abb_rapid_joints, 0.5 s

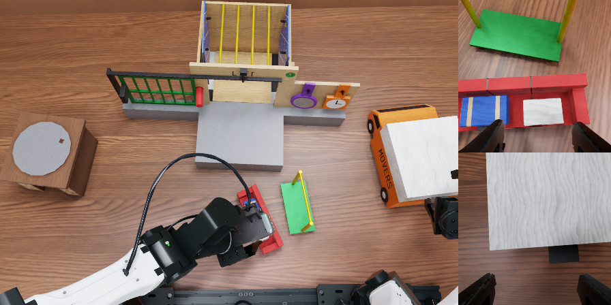R joints -56 60 52 -66 -26 -55, 174 -378 167, 49 3 -87, 3 -100 -2, 60. L joints -56 67 25 -5 11 12, 142 -16 79, 21 -66 -72, -95 -31 1, 46. Camera 32 31 893, 33 0 -94, -2 -100 0
T_ROB_R: MoveAbsJ [-56.0,60.0,52.0,-66.5,-26.4,-54.5], vmax, fine, tool0;
T_ROB_R: g_MoveTo 60.3;
T_ROB_L: MoveAbsJ [-55.7,67.1,24.7,-5.3,11.0,12.2], vmax, fine, tool0;
T_ROB_L: g_MoveTo 45.8;

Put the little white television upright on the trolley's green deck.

T_ROB_R: MoveAbsJ [-67.0,66.4,46.8,-60.6,-31.1,-71.0], vmax, fine, tool0;
T_ROB_R: g_MoveTo 59.9;
T_ROB_L: MoveAbsJ [-56.5,66.9,23.1,-5.3,9.7,12.3], vmax, fine, tool0;
T_ROB_L: g_MoveTo 44.6;
